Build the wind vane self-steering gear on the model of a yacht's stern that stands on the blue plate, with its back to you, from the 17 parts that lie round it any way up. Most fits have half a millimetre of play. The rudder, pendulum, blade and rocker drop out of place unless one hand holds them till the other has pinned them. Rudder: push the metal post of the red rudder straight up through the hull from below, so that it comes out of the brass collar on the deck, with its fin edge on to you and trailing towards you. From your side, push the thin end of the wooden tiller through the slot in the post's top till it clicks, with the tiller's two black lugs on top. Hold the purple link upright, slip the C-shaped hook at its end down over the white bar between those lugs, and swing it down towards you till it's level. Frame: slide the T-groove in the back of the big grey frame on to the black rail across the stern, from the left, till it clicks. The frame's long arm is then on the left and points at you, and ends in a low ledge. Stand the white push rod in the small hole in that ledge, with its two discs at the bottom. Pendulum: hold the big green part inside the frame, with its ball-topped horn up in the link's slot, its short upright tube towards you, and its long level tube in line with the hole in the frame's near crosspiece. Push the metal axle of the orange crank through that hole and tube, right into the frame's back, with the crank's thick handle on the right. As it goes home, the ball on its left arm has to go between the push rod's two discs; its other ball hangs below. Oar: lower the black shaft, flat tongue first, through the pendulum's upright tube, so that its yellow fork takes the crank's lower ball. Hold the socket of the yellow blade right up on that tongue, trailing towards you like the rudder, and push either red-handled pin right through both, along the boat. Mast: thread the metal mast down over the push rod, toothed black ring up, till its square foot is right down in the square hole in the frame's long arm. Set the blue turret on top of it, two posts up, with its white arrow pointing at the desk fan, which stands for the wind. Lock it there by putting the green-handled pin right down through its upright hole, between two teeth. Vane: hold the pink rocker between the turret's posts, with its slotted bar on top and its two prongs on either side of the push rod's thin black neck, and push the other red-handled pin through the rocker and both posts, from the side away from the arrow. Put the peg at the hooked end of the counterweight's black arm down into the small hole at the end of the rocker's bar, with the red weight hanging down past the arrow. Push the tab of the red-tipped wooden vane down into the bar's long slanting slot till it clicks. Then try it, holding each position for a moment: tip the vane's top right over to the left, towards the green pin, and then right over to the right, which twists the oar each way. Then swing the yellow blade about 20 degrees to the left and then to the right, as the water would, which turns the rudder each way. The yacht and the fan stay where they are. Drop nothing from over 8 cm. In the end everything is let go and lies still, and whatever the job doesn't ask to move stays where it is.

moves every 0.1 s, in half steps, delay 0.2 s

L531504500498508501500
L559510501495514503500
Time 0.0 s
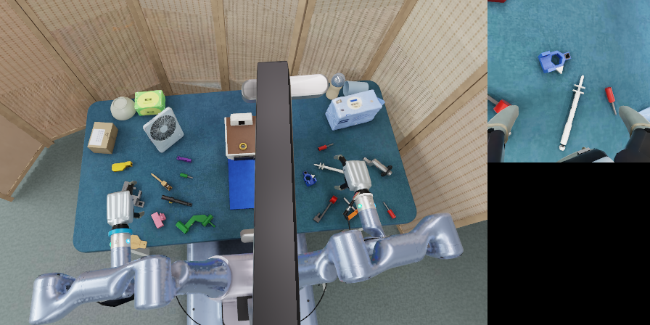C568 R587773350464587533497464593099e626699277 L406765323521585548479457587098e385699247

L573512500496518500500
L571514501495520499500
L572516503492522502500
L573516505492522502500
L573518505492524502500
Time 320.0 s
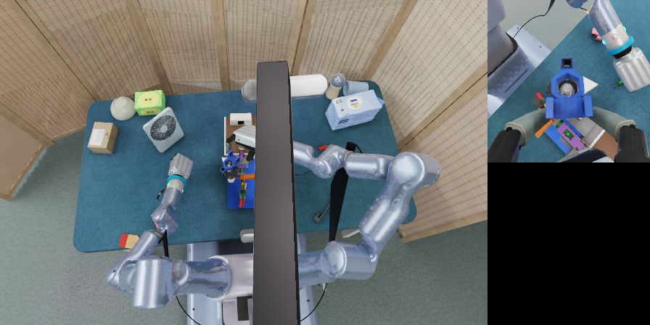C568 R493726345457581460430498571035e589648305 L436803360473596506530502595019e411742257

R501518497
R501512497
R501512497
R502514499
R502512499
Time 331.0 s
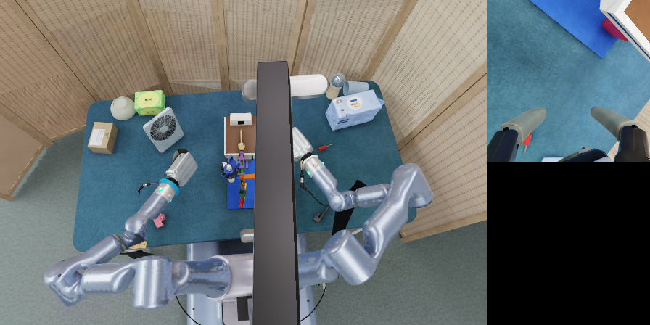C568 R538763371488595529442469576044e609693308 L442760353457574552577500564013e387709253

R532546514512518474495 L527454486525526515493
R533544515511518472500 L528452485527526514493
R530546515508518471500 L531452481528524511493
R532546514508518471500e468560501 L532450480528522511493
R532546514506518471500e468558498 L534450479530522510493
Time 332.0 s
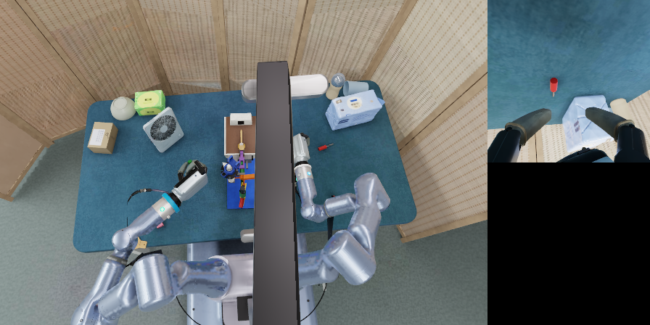C568 R559785381549577541454483587034e594720312 L457735345475524594597500526013e402726231

R520536509500508481500 L523474488519510500493
R519536507497506483500e478530487 L522476489517506501493
R533546515497508476500e471536483 L528468485525508503493
R534546514497510480500 L532470483522510501493
R531546512497506483500 L533472485521508499493
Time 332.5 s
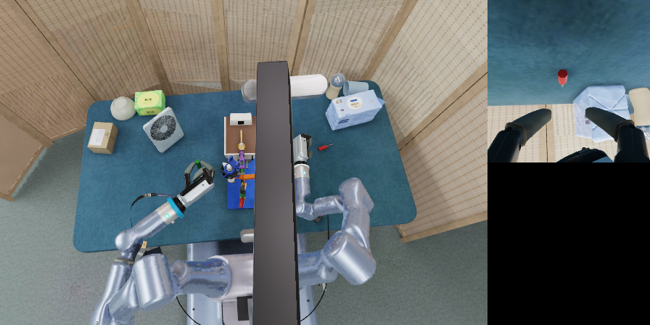C568 R567793385568563537459492591034e586727311 L464727342483503599599500517013e409733229

R534550517497504483500 L539468483524506502493
R540554516497506483500 L542470481523508500493
R518532506498502489500 L546476479521506499493
R496512498 L549482480518504499493e517510501
R490504499 L545484482516504500493e507506503
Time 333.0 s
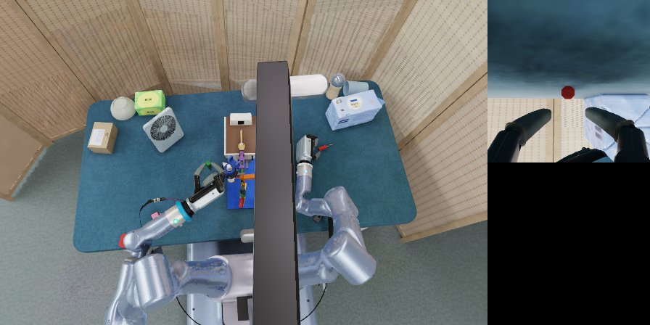C568 R580805390581551529466500594034e577736307 L474718337491479597600500509013e416739230

R496502500 L532490487511502498493
R493502500 L519492493508502498493
R495502499 L508506498
L504516500e488494503
L504516500e480490503
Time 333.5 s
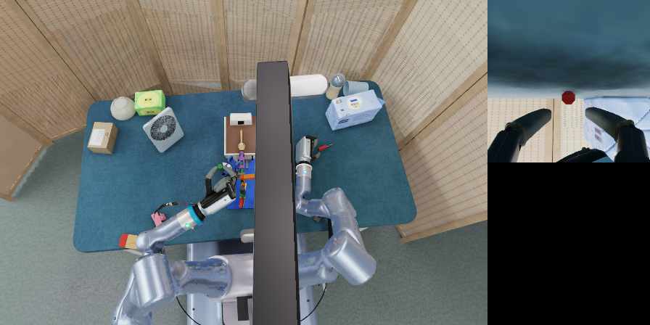C568 R579806390581550530465500594034e576737306 L483716334494468594600499506013e419741230

L503516501
L503514501
L502512499
L502512499e492496502
L502508499e486494504
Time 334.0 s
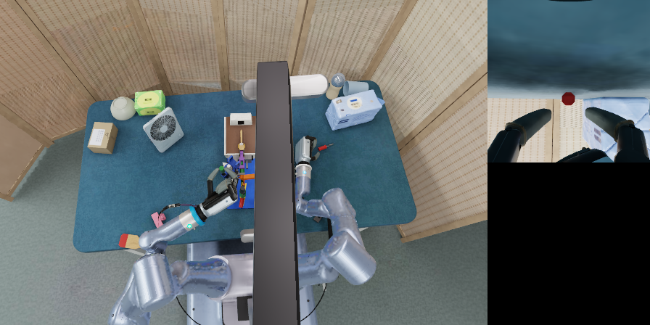C568 R579807390581550530465500594034e576737306 L484720334494468594600499506013e418740231

L502506499
hold
hold
hold
L500502504501500502493
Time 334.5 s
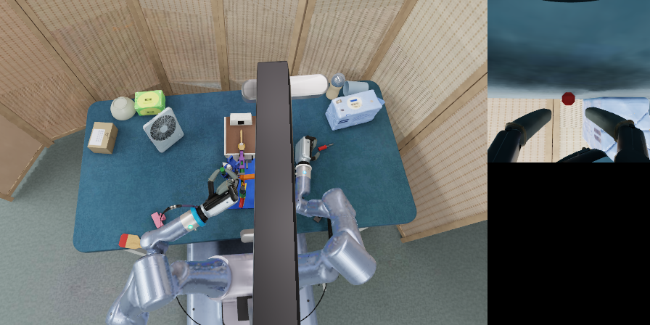C568 R579807390581550530465500594033e576737306 L484722334494468594600498506013e416740231

L500504507
L499502505
L499500503
hold
hold
L498502501499498503493
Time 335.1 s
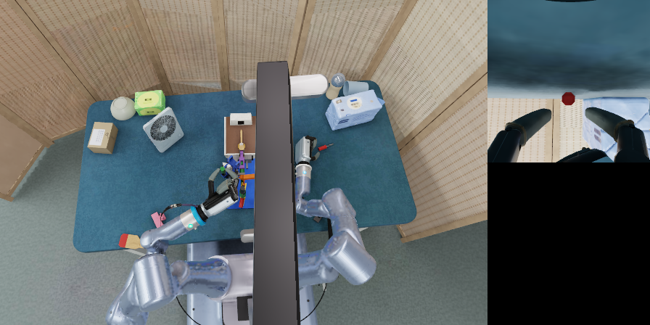C568 R579807390581550530465500594033e576737306 L484722334494468594600499506013e416740232

L498506501498498504493
L498510501
L500512500e488494503
L500512500e488494503
L500512500
L500506500
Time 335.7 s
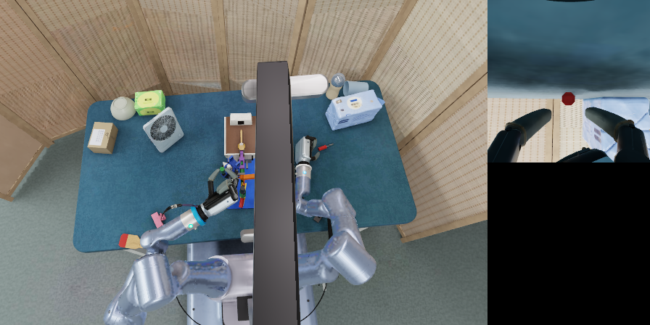C568 R579807390581550530465500594033e576737306 L484724335494468594600501507013e415739232

hold
hold
hold
L502506499500504500493
L500512500501506502493
L499508503
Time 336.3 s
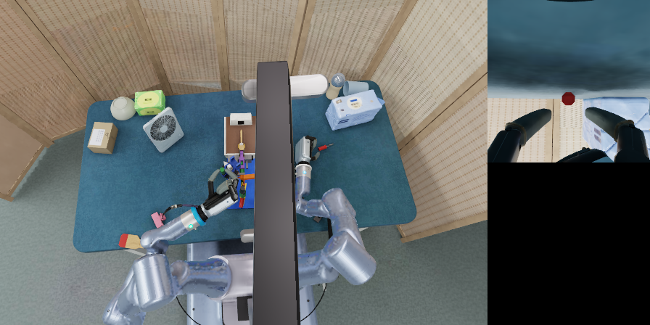C568 R579807390581550530465500594033e576737306 L484726335494469595600501506013e414739233

L498508501
L498512501
L498510501
L498508501e490496506
L500508500e490496506
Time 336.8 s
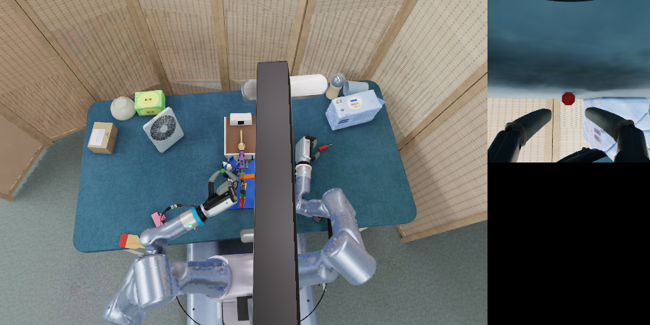C568 R579807390581550530465500594033e576737306 L484728335497468595600502504013e414739234

L499508503
L499504503
hold
hold
hold
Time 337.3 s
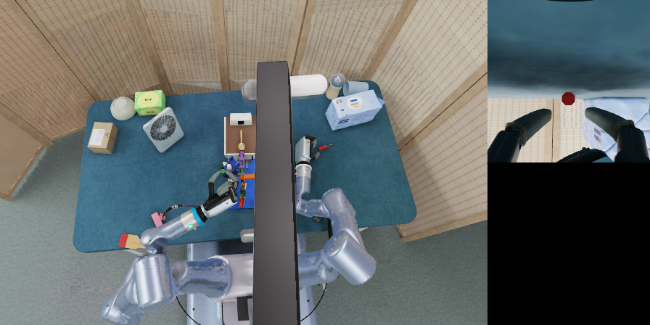C568 R579807390581550530465500594033e576737306 L484729335497468595600502504013e413739235

hold
L498502501500498500515
L498502501500498500515
L500502500500500500510
hold
L502496499
L502498499
L502498492
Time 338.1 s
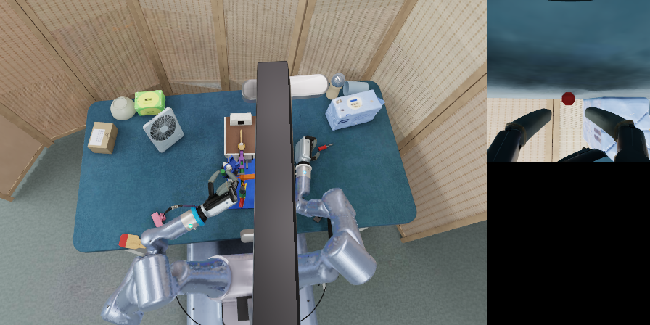C568 R579807390581550530465500594033e576737306 L484730335496468595600502505015e413739235

L500500484
L501504474
L501510471
L502508480
L501508483
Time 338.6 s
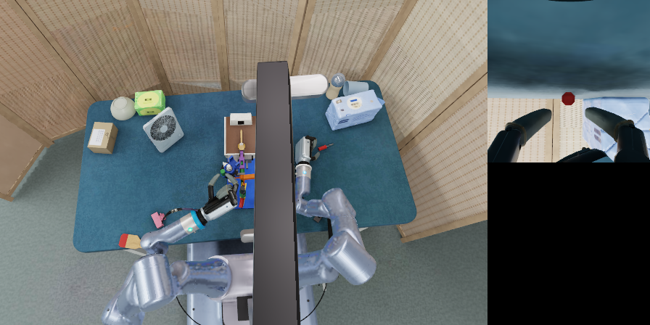C568 R579807390581550530465500594033e576737306 L484730332496467594600501505015e414738232

L500506481
L500506481e493488488
L501506483e489488490
L501506486
L499506487
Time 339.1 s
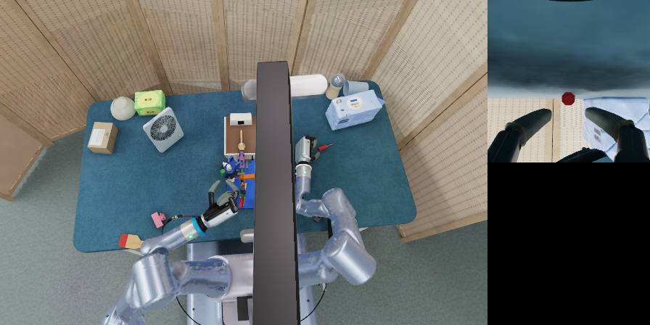C568 R579807390581550530465500594033e576737306 L484731328496467594600502504015e415737228

L499506487
L499504491
L500502496
hold
hold
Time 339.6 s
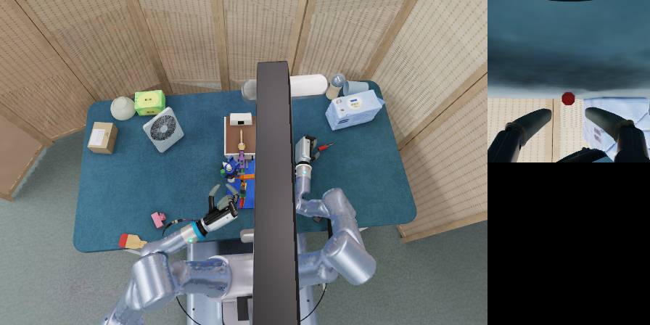C568 R579807390581550530465500594033e576737306 L484732325496467594600502504015e415735226

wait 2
L479520492494496490500
L457540484486490478500
L461534486488492479500
L465528489488492477500
L457532491486488469500
L454538490482486466500
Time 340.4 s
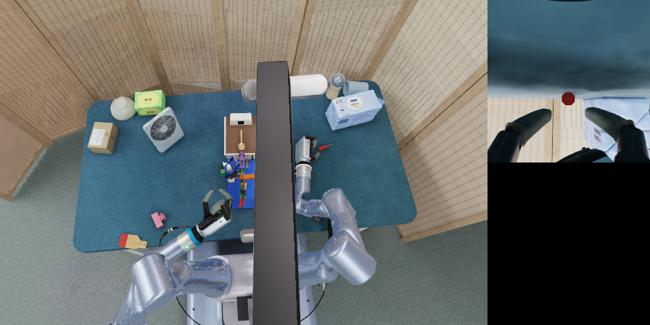C568 R579807390581550530465500594033e576737306 L477739322488476596599490509015e419735221

L455532492482488466500e515502493
L459530494482488466500e510502497
L461530493482488466500
L464530494485488467500
L464528494485486467500
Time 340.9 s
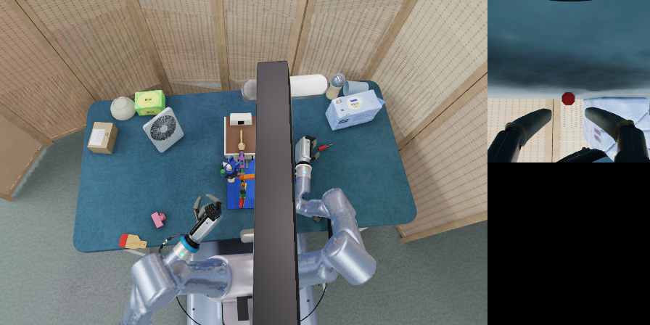C568 R579807390581550530465500594033e576737306 L466748320474497596591466523015e424736218

L466526495482486466500
L466526495482488466500e506496491
L465526496483488468505e501496495
L466526495483488468505
L466526495482486466511
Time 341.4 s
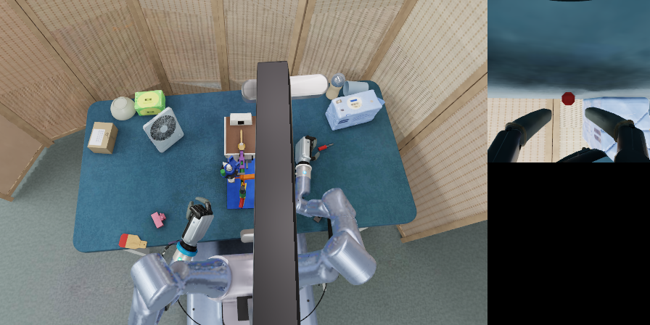C568 R579807390581550530465500594033e576737306 L458754318466518592576447538015e429736216

L466526495482486466510
L466526495483486468513
L469526495483486468511e500490488
L469526495483488468515e497488488
L469528495480488468512
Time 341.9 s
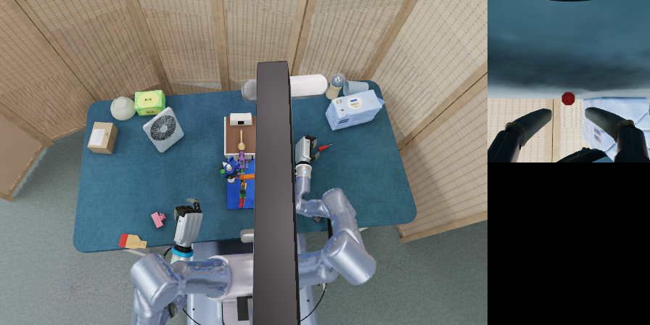C568 R579807390581550530465500594033e576737306 L450761317466542584554435554026e432734213

L466528495481486469515
L468528494481488469512
L468528494481488469515
L468528494480488468511
L468528494480488468513
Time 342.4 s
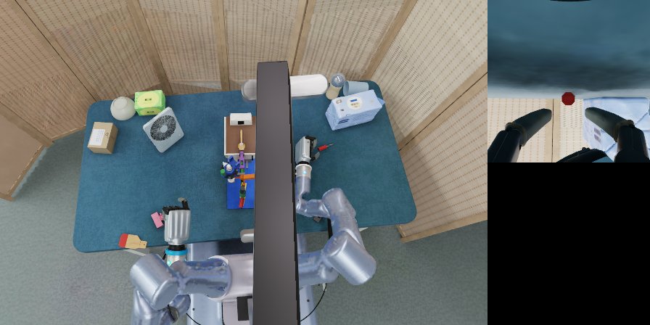C568 R579807390581550530465500594033e576737306 L441768316474566571525434571048e433730209

L467528492481488469511
L469530491481488469512
L468530494481488469509
L465528493480486468508
L465528493480486468506
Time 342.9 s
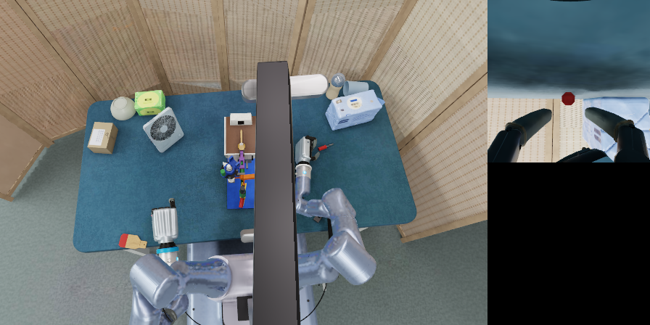C568 R579807390581550530465500594033e576737306 L434774314488580558501442581062e433726205

L463530492481488469500
L463532492483488468500
L463534492483488468500
L464534494481490469500
L462534495481490469500
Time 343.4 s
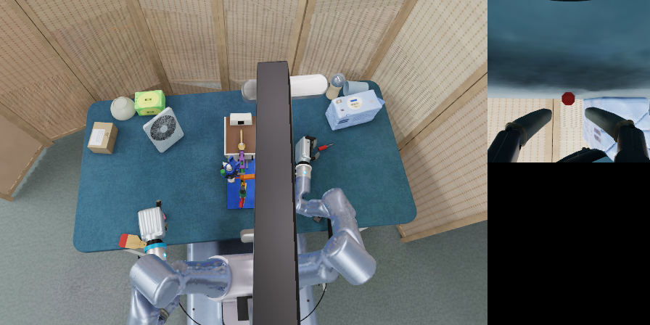C568 R579807390581550530465500594033e576737306 L425782312509590543474461588066e431721203

L462536495481488469500
L461540493481488469500
L464538494484490470500
L473528498490494480500
L480526498492496486500
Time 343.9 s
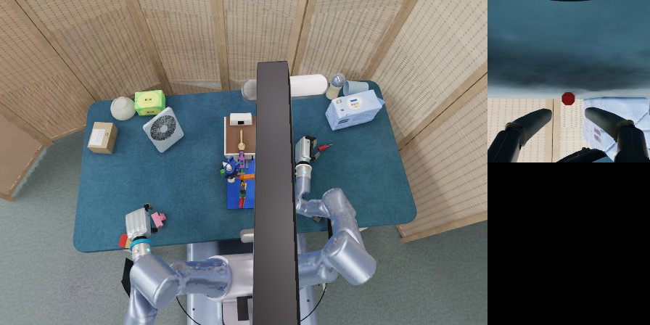C568 R579807390581550530465500594033e576737306 L415792310531590530457485589066e428721203

L484526500494496490500
L486524499495496491500
L489518502498498492500
L492514502498498492500
L491512501e500508504
